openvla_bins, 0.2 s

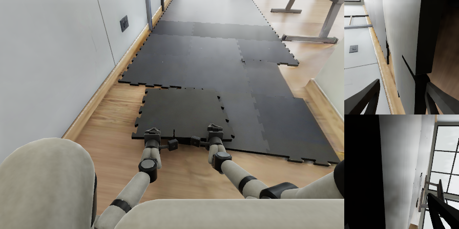R 198 86 859, 3 -45 89, 0 -90 -45, 73. L -85 94 809, -1 -42 91, -1 91 42, 53. Base. Camera 753, 0 -70 -71

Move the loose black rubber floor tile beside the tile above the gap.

128 128 128 128 128 128 201 128 128 128 128 128 128 148 128 128 128
